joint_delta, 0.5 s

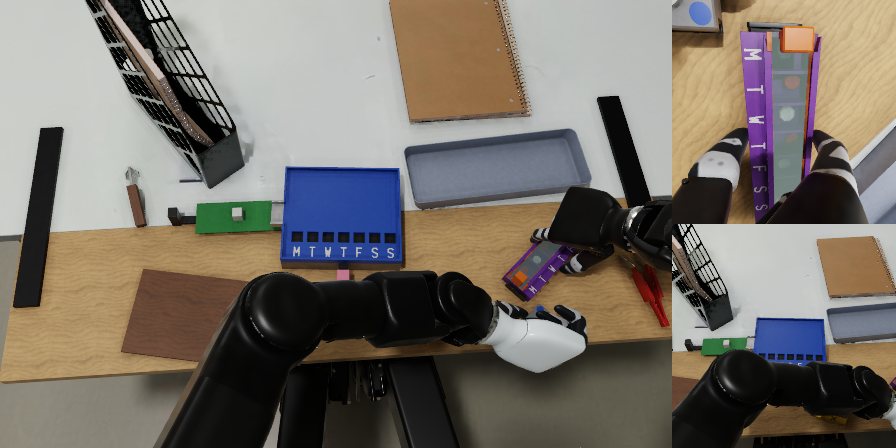R joints -84 -50 127 19 -7 -9 -9, 484 -269 13, 12 13 -98, 69 70 17, 50, tips 10 35 210, 15 98 204, -3 54 137, -25 64 135, -47 75 135. L joints -79 -7 -104 36 97 -2 28, 365 -245 19, 40 -42 -82, -71 -70 1, 50, tips 6 39 185, 15 140 185, 25 88 133, 47 95 126, 69 106 120. Camera 119 51 891, 42 0 -91, -1 -100 0

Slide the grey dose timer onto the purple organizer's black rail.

R498502502497506502511485t500500500i500501500 L501506498507501502510486t500500500i500501500r500500500
